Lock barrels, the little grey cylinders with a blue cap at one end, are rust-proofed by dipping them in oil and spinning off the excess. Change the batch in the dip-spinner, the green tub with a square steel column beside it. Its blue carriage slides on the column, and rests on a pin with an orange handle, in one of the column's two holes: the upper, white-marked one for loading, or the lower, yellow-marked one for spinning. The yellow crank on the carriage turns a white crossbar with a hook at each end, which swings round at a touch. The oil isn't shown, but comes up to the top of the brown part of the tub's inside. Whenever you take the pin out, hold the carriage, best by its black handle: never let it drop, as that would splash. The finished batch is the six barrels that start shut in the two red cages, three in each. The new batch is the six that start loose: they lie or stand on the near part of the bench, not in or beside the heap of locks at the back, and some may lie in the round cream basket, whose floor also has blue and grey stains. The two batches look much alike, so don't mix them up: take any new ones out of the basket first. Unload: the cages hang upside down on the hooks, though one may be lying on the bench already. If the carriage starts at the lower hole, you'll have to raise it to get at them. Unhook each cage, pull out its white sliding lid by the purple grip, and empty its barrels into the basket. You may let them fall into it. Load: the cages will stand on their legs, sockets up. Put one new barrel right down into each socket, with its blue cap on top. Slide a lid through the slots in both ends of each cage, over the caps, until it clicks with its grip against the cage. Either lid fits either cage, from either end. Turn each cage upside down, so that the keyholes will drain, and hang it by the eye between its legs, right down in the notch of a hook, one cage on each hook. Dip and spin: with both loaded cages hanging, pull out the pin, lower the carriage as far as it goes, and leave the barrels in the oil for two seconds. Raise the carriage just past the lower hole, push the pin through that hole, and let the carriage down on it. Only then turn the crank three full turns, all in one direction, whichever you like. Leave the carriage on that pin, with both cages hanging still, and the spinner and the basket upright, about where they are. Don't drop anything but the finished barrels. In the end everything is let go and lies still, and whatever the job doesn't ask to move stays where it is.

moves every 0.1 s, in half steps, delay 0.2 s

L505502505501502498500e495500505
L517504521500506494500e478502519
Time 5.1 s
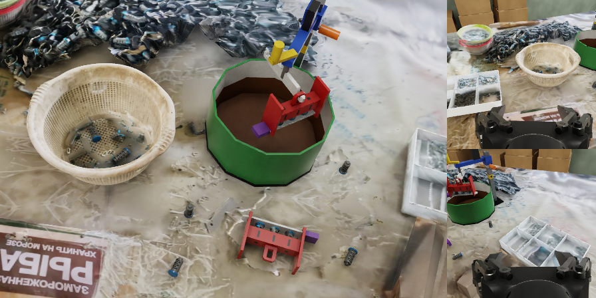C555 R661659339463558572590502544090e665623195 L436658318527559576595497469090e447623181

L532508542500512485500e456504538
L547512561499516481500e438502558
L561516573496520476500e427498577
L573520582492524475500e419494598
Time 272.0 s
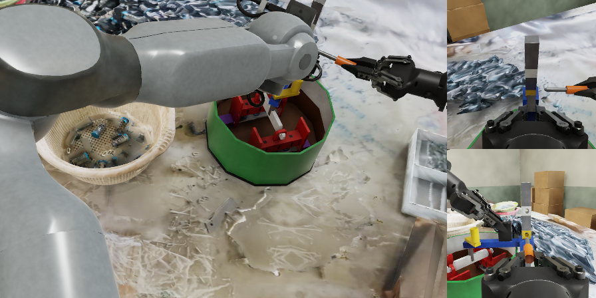C555 R587675428411520541542500591016e670640307 L565674427533566568591498458014e471595330

L501508498
L501508498
L501508498
L501508498
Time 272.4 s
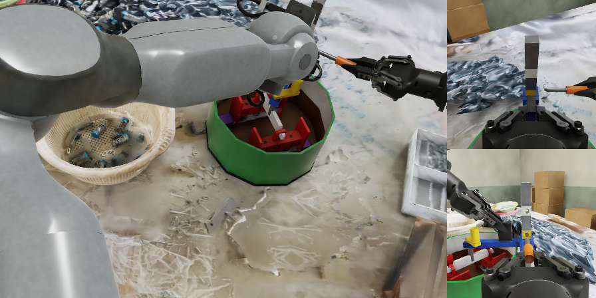C555 R587675428411520541542500591016e670640307 L565674427532566568591498458014e471595330

L501508498
L501508498
L501508498
L501508498
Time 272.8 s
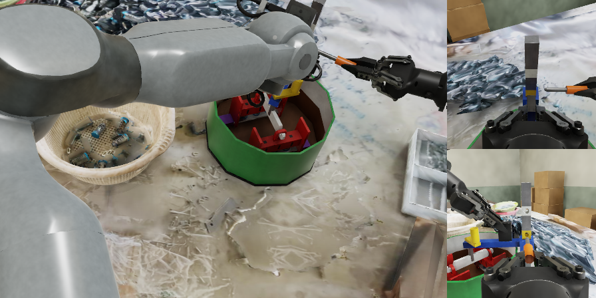C555 R587675428411520541542500591016e670640307 L565674427533566568591498458014e471595330

L501508498
L499508498
L501508498
L501508498
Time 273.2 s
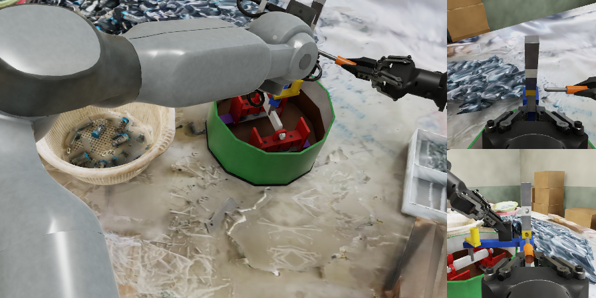C555 R587675428411520541542500591016e670640307 L565674427533566568591498458014e471595330

L501508498
L499496498
L499484498
L499474498
L499468498
L499470498
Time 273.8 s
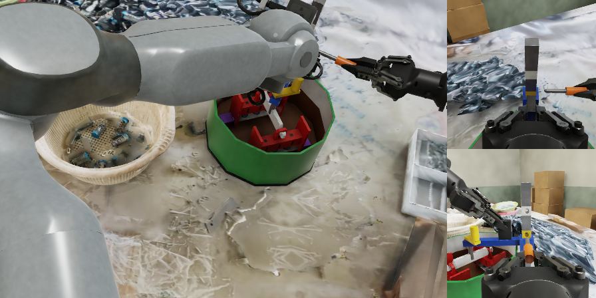C555 R587675428411520541542500591016e670640307 L565672427533566568591498458014e471594329

L499478498
L499480498
L499476498
L499470498
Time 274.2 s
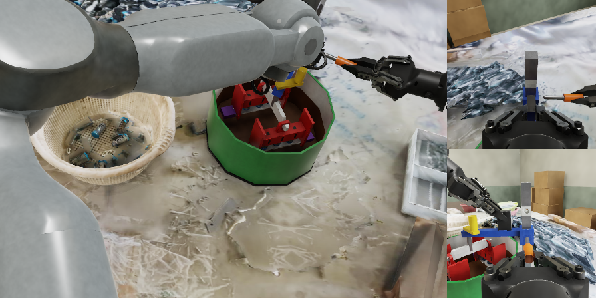C555 R587675428411520541542500591016e670640307 L565667427533566568591498458014e470591329

L499470498
L499470498
L499478498
L499490498
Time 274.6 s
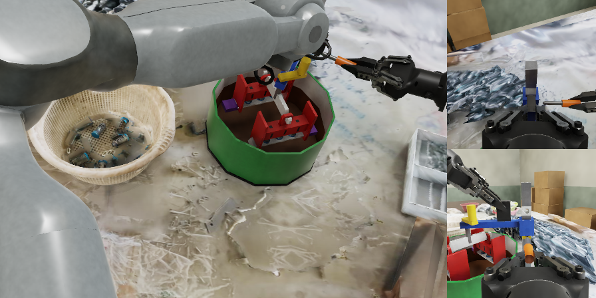C555 R587675428411520541542500591016e670640307 L565661427533566568591498458014e470589328

hold
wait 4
R496500501501500502490
R491500504
R488500505501498502490
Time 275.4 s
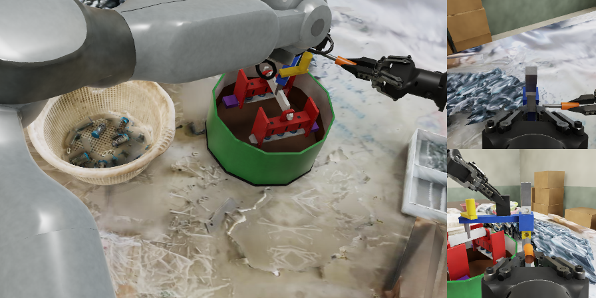C555 R587675428411520541542500591016e670640307 L564659427532566568591498458014e469587328

R490498506
R492496508501500502490
R490496506
R490496506
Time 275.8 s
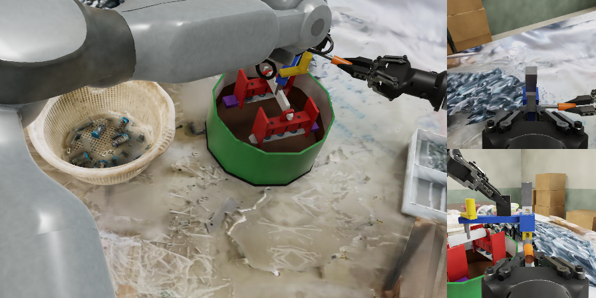C555 R585676429410519540541500591016e668641308 L564659427532566568591498458014e469587328

R492496506
R494496507
R494496507
R492498506
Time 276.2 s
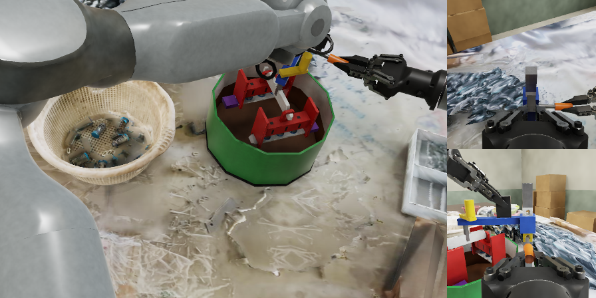C555 R583676429410518540541500591016e667641309 L564659427532566568591499458014e469587328

R495498505
R493498504
R494498507
R495498505
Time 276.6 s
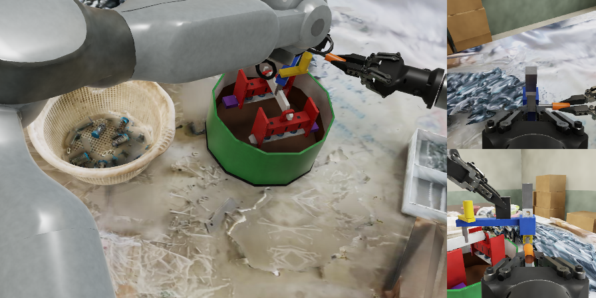C555 R582675430410518540541500591016e667642310 L564659427532566568591499458014e469587328

R497498503
hold
hold
hold
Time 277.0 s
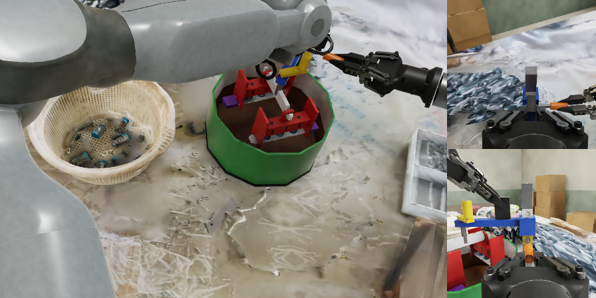C555 R581675430410518541541500591016e666642310 L564659427532566568591499458014e469587328

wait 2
R493500504
R486500506500498500490
R484498506
R486498506
R488500505
R488500505501500498490
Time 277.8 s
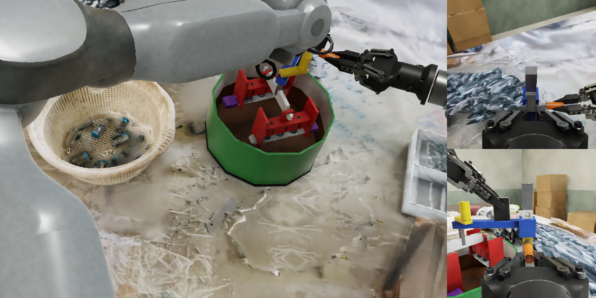C555 R579675432410518540541500591016e665642312 L564659427532566568591499458014e469587328

R491500504
R491498504 Le504488499
R491500504 Le504488499
R491500504
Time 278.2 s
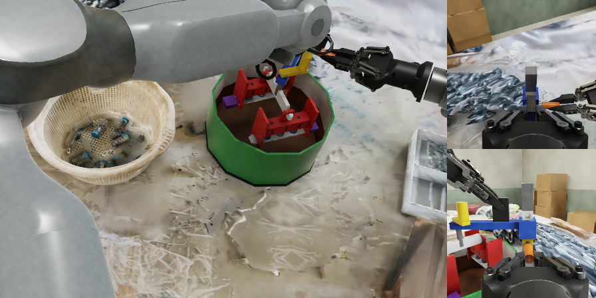C555 R577675433410519540541500591016e664642313 L564659427532566568591498458014e469587328

R493500502
L502502501
L502506501
L502508501
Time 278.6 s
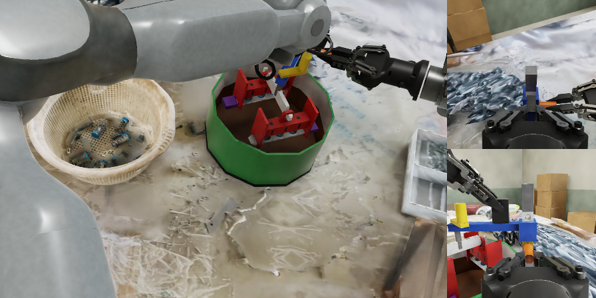C555 R575675433410519540541500591016e663642314 L564659427532566568591498458014e470586328

L502510501
L502510501
L502512501
L502508501
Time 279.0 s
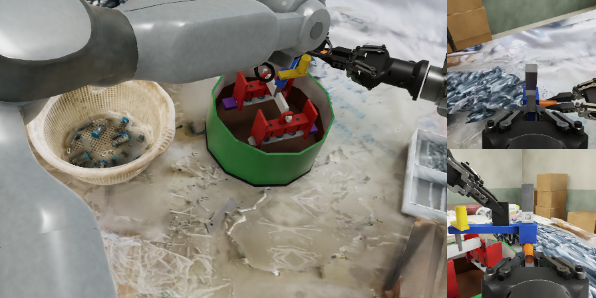C555 R575675433410519540541500591016e663642314 L564661427532566568591499458014e470587328

L502506501
L502506501
L502506501
L502506501
L502506501
L502506501
L502506501
L502506501
L502506501
L502506501
L502506501
L502506501
R500500500500498500515 L502506501500500500517
R500500500500498500515 L502506501500500500517
R500500500500500500513 L502506501500500500514
R502504501501500498505 L502506501
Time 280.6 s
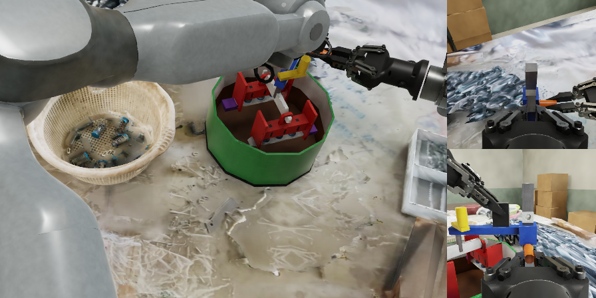C555 R575675433410519539540499592021e663642314 L564661427532566568591499458021e470587328

R502504501 L502506501
R504506501
R504506501
R511496497 L499490496
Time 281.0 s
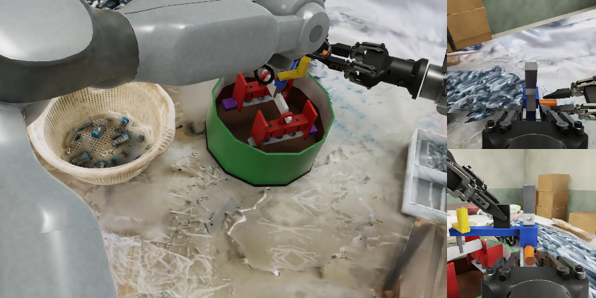C555 R575675433410519539540499592030e663642314 L564662427532566568591499458029e470587328

R516486494 L496480491
R522478494 L496472486
R524476494 L497470487
R525478492 L497472487
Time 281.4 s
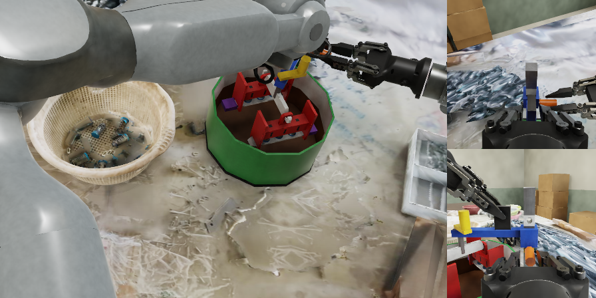C555 R576673432410519539539499592030e664641313 L564660426532566568591499458029e469586327

R523478492 L496472486
R522478494 L496472486
R521480493 L497474489
R515488498 L500482494e498480493
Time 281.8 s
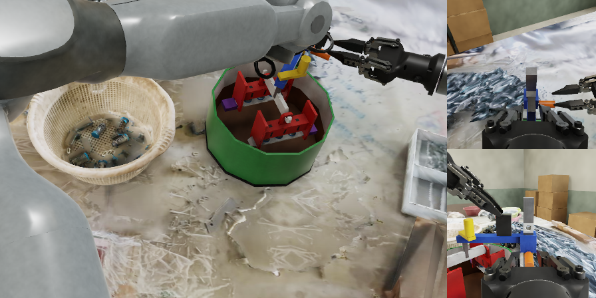C555 R579668431410519539539499592030e667639311 L563655424532566568591499459029e467583326

R509498498 L501492496e501484496
R504502499
R504502501
R506502502
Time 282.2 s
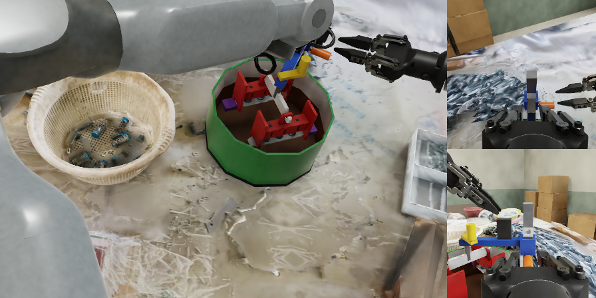C555 R581666430410519539539499592030e668638310 L562652423532566568591499459029e466581325

R504504501
R504504501
R506502502
R506502502
R504504501
R504504501
R504504501
R506504502
R506504502 L498500493502504499500e493494494
R504502501 L495500474509510498500e476476481
L486504446513518497500e462460466
L487512420511524497500e454452456
L485518413507522496500e456458457
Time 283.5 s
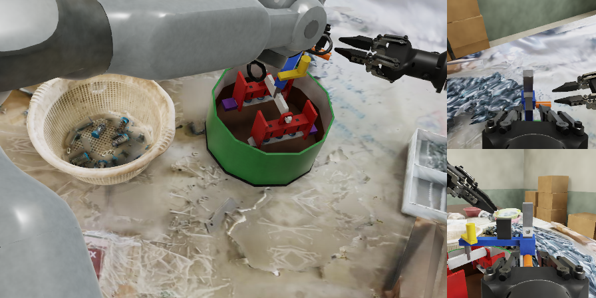C555 R581666430410519539540499592030e668638310 L562652419537562569589499454029e464578322

L492514431503516497500e469472469
L495510465500508500500e487488486
L498502493
hold
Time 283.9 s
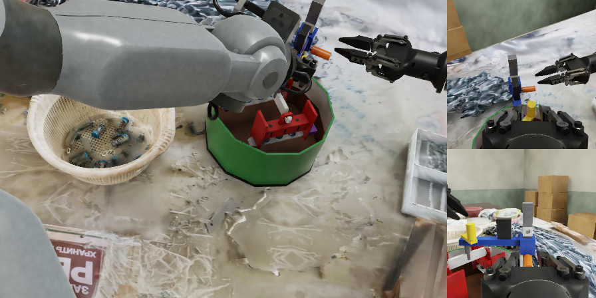C555 R581666430410519539540499592030e668638310 L561654405548558566582498442029e457571315

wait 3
L500504506
L504510509
L506514510
L506516508
